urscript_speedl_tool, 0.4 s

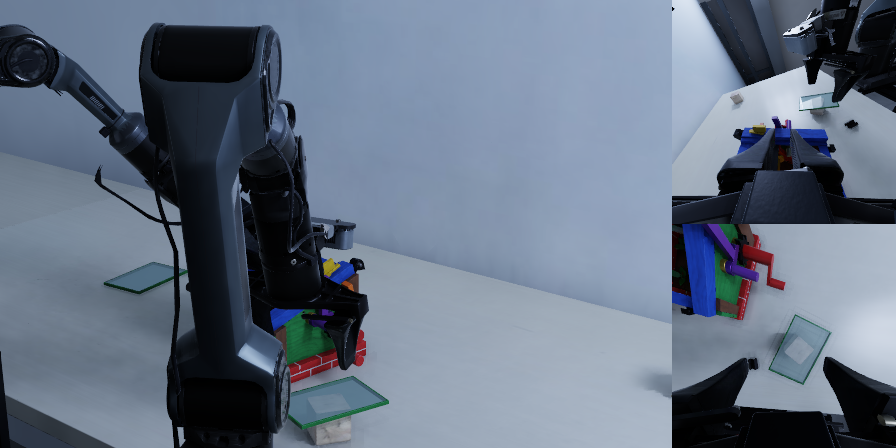R -32 478 1052, 13 98 17, 85 -3 -52, 99. L -66 443 1230, 69 33 -64, -72 30 -63, 22. Camera 577, 0 31 95, 100 0 0

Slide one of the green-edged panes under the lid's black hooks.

speedl(in_tool([-0.030, 0.025, 0.016, -0.17, 0.16, 0.73]), a=5) # right
rq_move(0) # right
speedl(in_tool([0.000, 0.000, 0.000, 0.00, 0.00, 0.00]), a=5) # left
rq_move(199) # left
